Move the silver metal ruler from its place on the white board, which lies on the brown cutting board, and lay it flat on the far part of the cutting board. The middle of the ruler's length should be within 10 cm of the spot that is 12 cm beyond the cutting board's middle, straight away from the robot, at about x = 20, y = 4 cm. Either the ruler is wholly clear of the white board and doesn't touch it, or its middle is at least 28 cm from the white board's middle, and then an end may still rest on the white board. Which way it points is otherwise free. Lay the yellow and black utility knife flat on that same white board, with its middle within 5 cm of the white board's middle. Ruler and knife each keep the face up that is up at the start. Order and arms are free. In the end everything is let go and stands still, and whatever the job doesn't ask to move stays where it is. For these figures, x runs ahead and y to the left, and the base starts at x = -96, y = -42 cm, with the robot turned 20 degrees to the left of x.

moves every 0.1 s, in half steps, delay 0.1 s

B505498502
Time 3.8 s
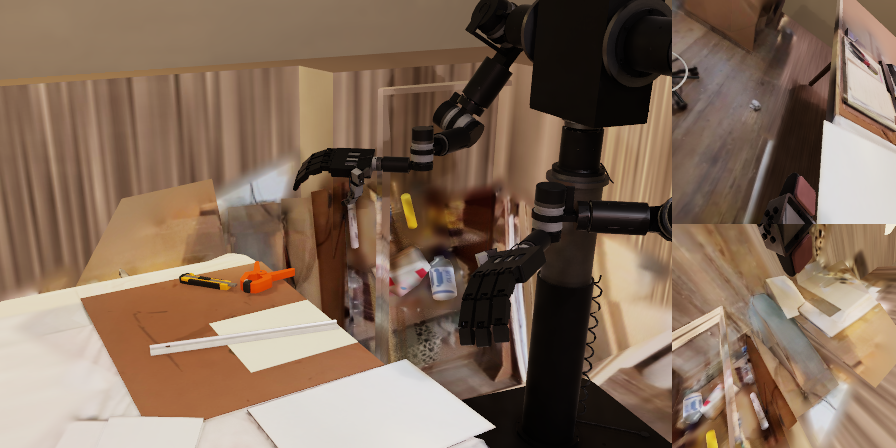C521 R495688823435564459450505586117e606641864 L583686596423563491482492598122e691641639 E500545

B509497502
B514495502
B518494502
B520493503
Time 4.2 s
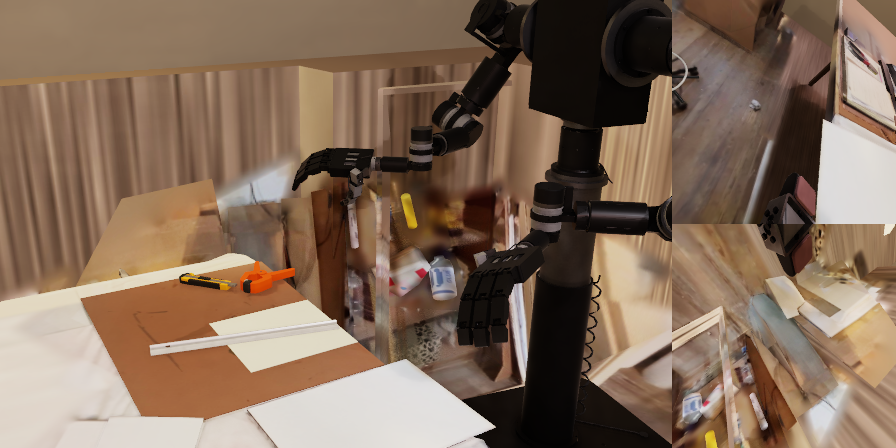C521 R493688823435564459450505586117e604641864 L581686596423563491482492598122e690641639 E500545

B521493503
B521493503
B521492503
B521492503
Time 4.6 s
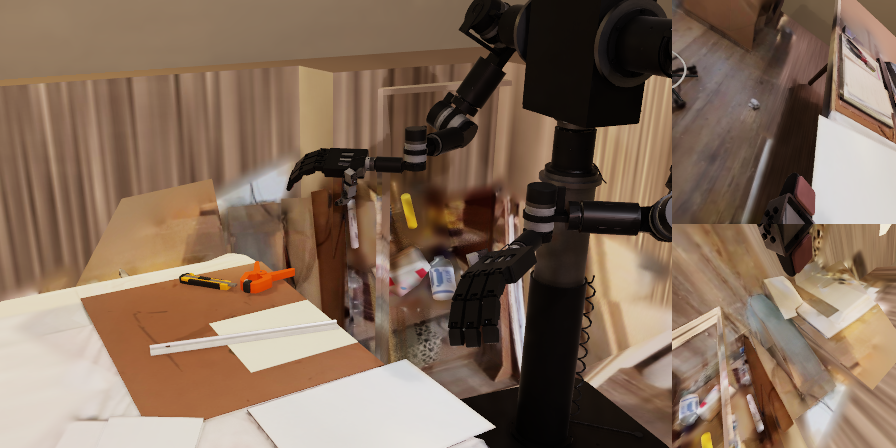C521 R488688823435564459450505586117e599641863 L577686595423563491482492598122e685641639 E500545

B521492503
B522492503
B522493503
B522493503
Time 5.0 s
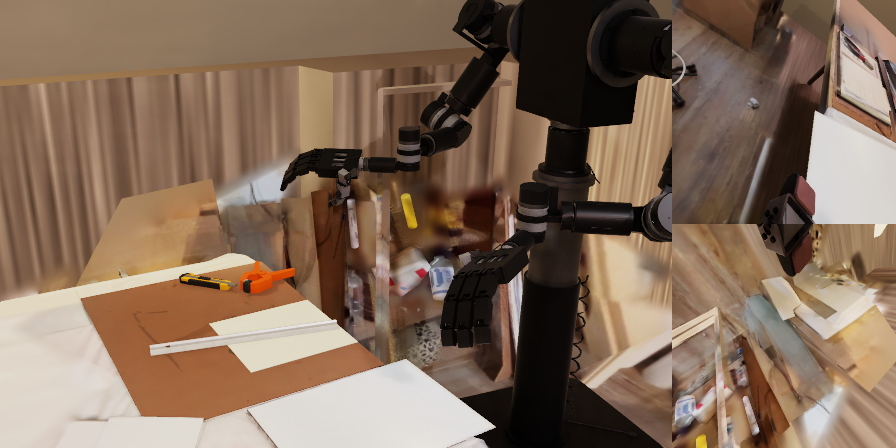C521 R484688822435564459449505586117e595641863 L573686595423563490481492598122e681641639 E500545

B521493504
B521492503
B521492504
B521492503
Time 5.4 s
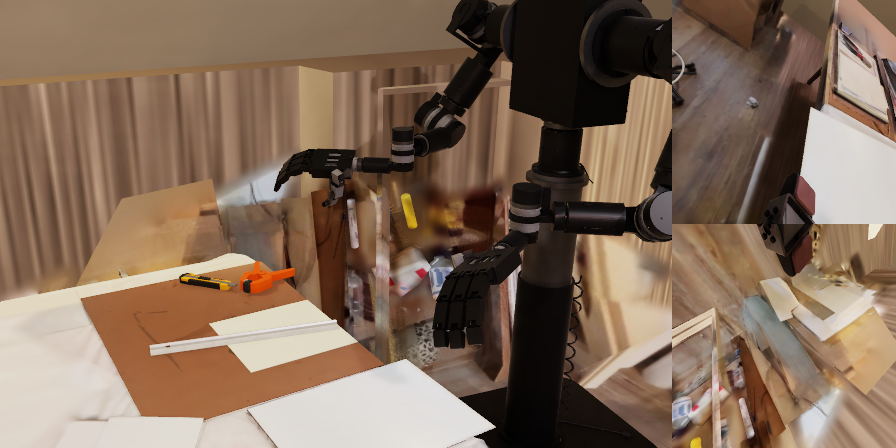C521 R478688820436564458449505586117e589641862 L569686594423563490481492598122e677641638 E500545

B521492503
B521492503
B521492504
B522493504
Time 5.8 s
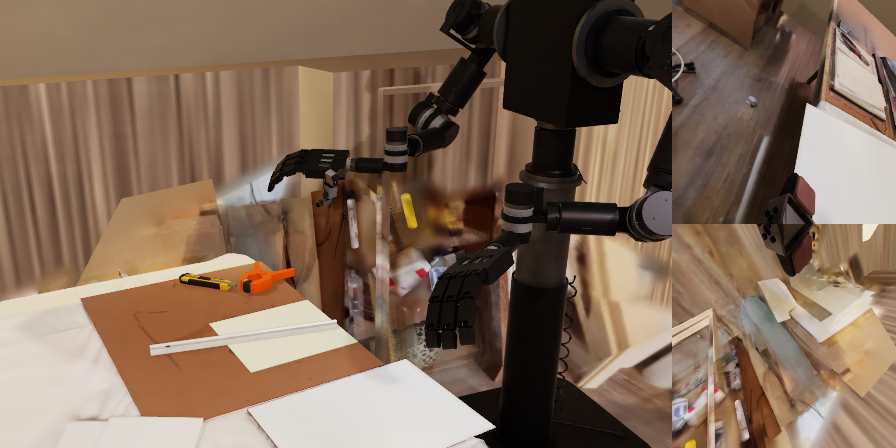C521 R473688819436564458449505586117e583641861 L564686593423563489480492598122e672641638 E500545

B522493504
B522493503
B521492503
B521492503
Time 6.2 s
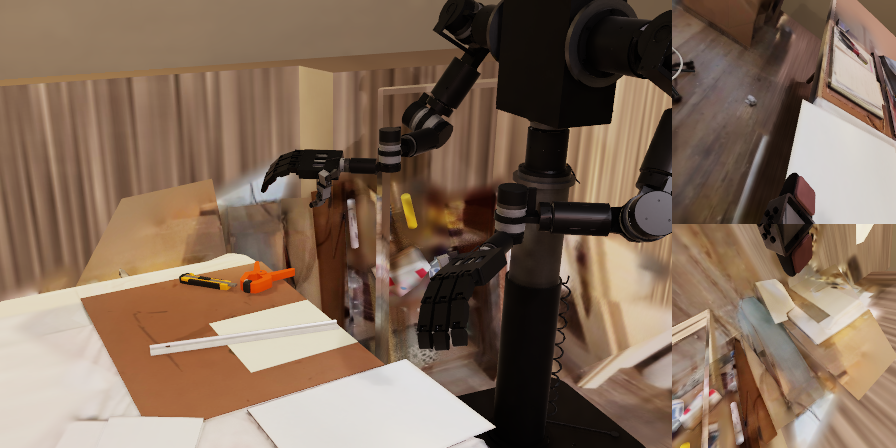C521 R467688818436564458448505585117e578641861 L560686592423563489480492598122e668641638 E500545

B521492503
B521492503
B521492503
B521493504
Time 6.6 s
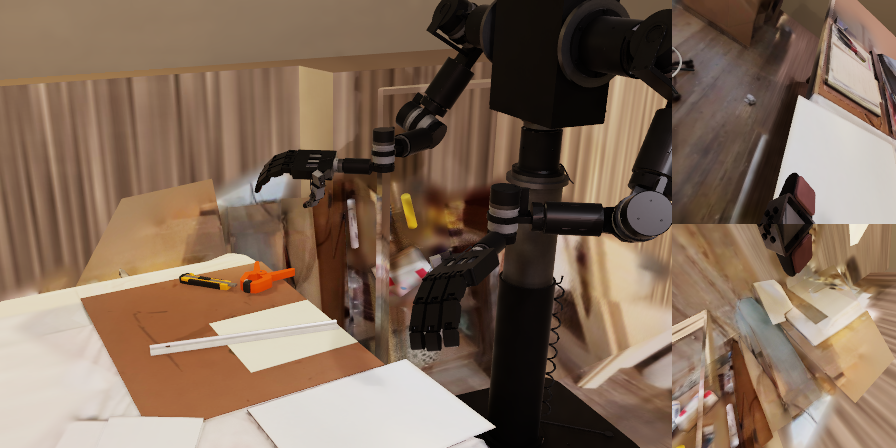C521 R462688817436564457448505585117e573641860 L556686591423563489479492597122e664641638 E500545

B521493504
B521493503
B522492503
B522492503
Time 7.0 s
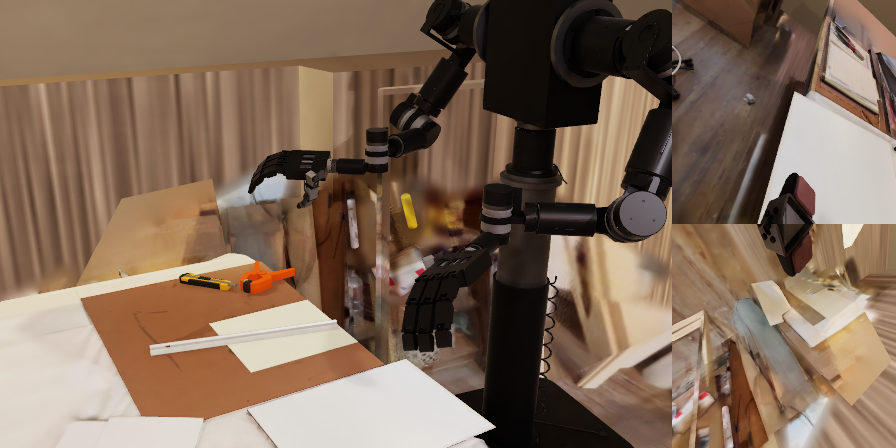C521 R457688815437564457447505585117e567641859 L553686590423563488479492597122e660641637 E500545

B522492503
B521492503
B521492504
B521492504
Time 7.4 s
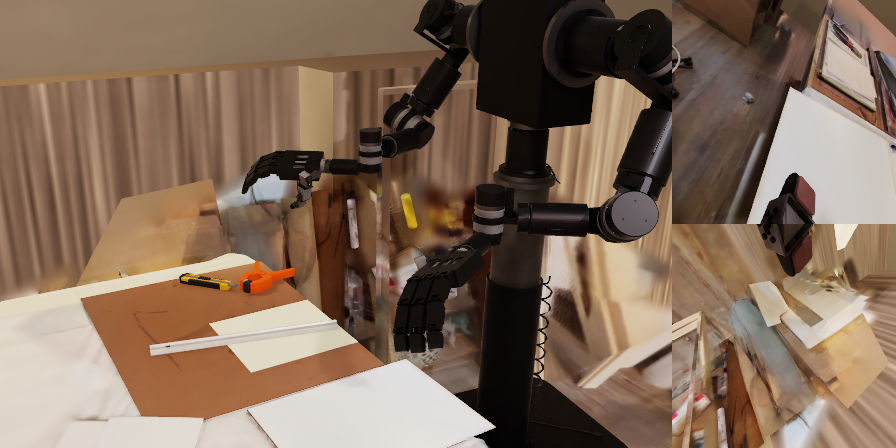C521 R452688814437564457447505585117e562641858 L548686590423563488478492597122e655641637 E500545

B521492503
B521493503
B521493503
B521493503
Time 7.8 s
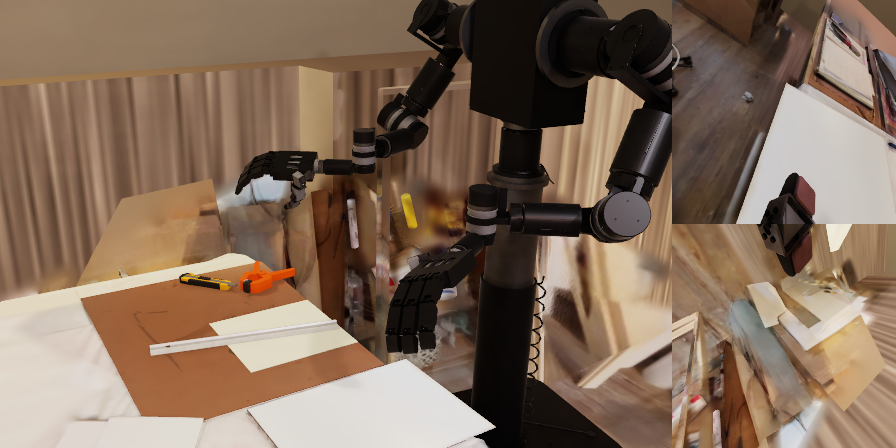C521 R447688813437564456446505584117e557641858 L544686589423563488478492597122e651641637 E500545

B521492504
B521492504
B522492503
B522492503
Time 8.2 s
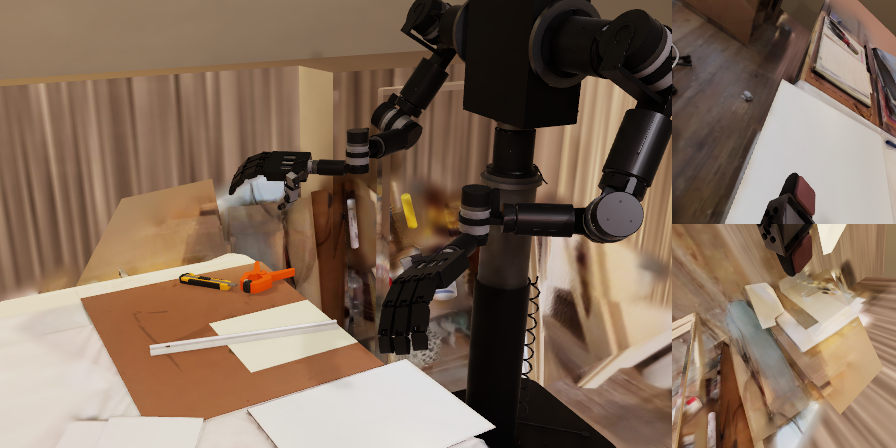C521 R443688811437564456446505584117e552641857 L541686588423563487477492597122e648641636 E500545

B522492503
B521492503
B521492504
B521493503
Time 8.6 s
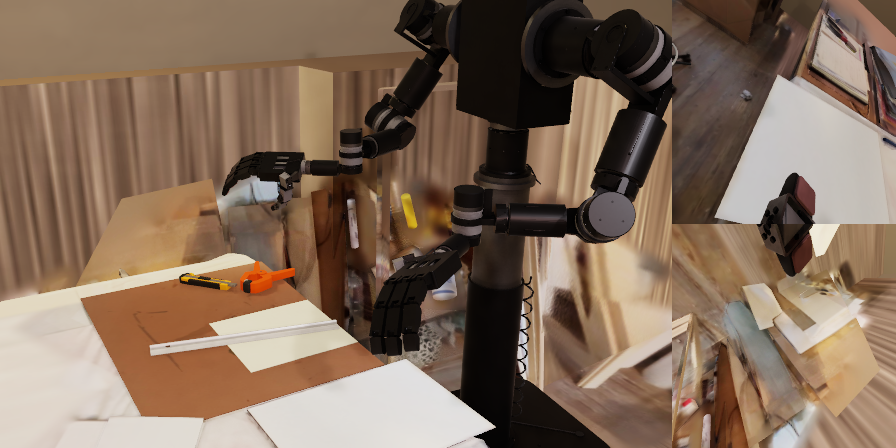C521 R437688810437564456446505584117e547641856 L537686587423563487477492597122e643641636 E500545

B521493503
B521493504
B521492504
B521492504
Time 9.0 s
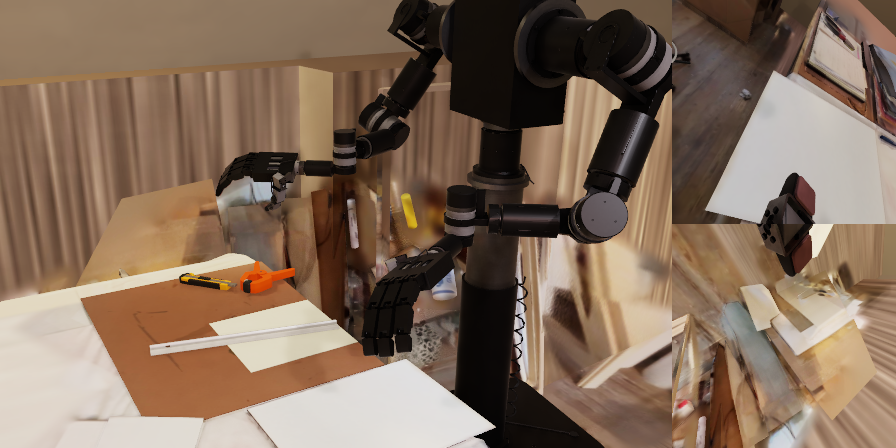C521 R432688808438564455445505584117e541641855 L533686586423563486476492597122e639641635 E500545

B521492503
B521492503
B521492503
B521492503
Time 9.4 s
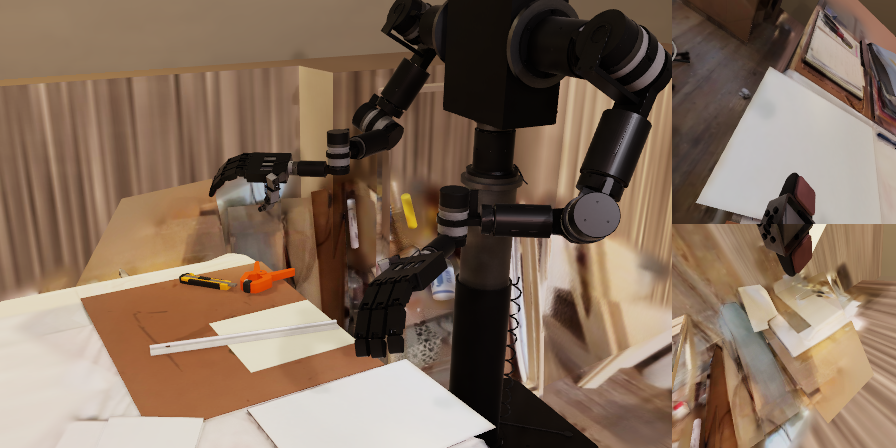C521 R427688807438564455445505583117e535641854 L529686585423563486476492597122e634641635 E500545

B521492503
B522493503
B522493503
B522493503
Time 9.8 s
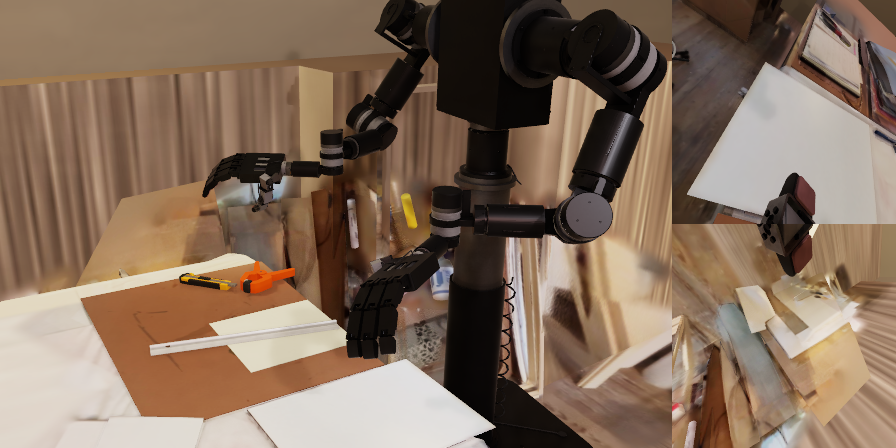C521 R422688805438564455444505583117e530641853 L524686584423563486475492597122e630641634 E500545

B521492504
B521492504
B521492504
B521492503
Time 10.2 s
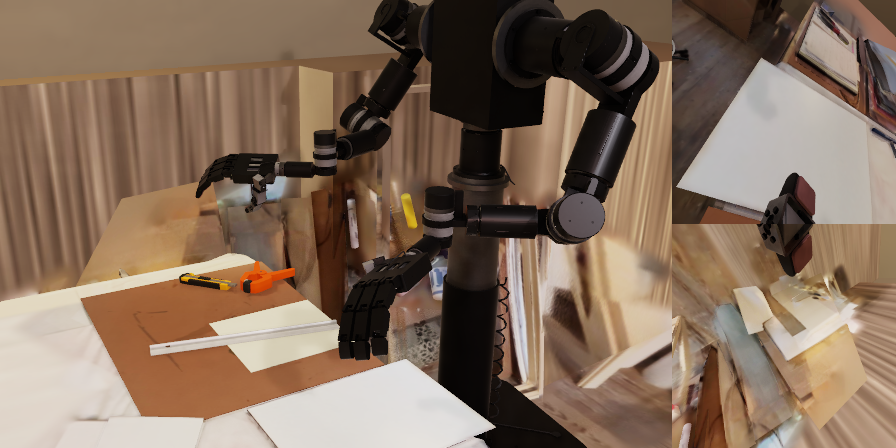C521 R416688804438564454444505583117e525641852 L521686583424563485475492596122e626641634 E500545

B521492503
B521492503
B521492503
B521492504
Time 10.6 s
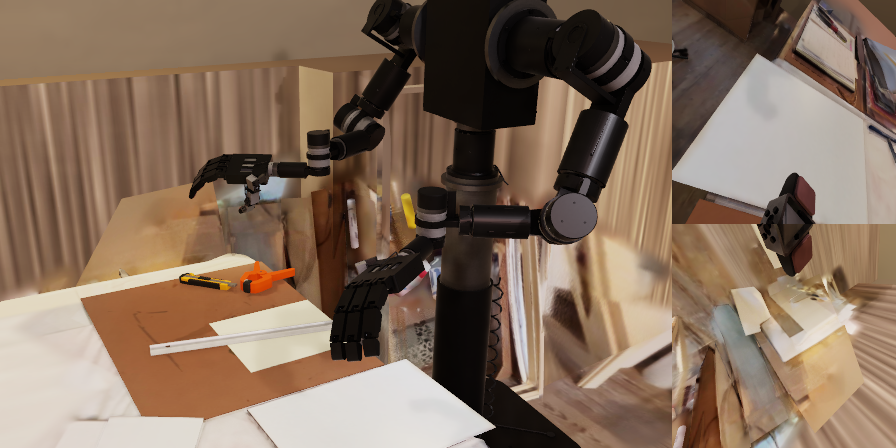C521 R411688802439564454444505582117e519641851 L517686582424563485474492596122e622641633 E500545

B521493503
B521493503
B521493503
B521492504
